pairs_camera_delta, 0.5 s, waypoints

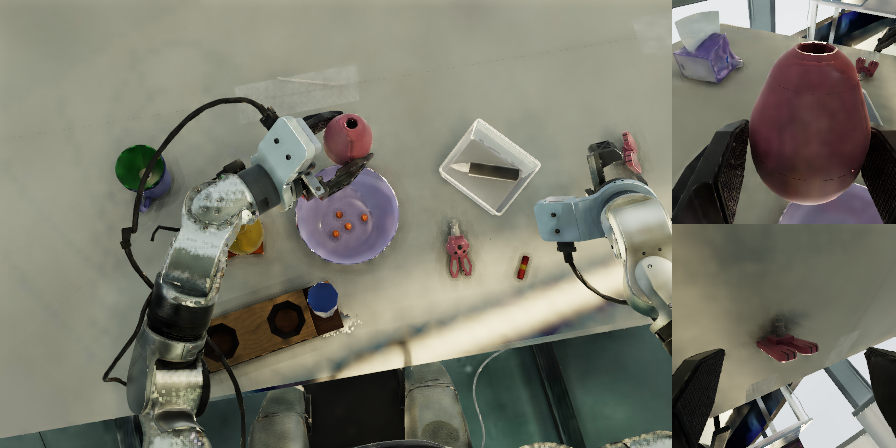R 329 -53 763, 19 -37 91, -32 -90 -30, 81. L 15 -93 691, 80 -49 35, 57 80 -19, 54. Camera 822, 0 -22 -98

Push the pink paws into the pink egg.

R: position x=+33 y=-11 z=+6 rotation rx=+3.3 ry=+7.6 rz=+2.0 grip=+1 | L: position x=+0 y=+0 z=+0 rotation rx=+0.1 ry=+0.0 rz=+0.0 grip=-41
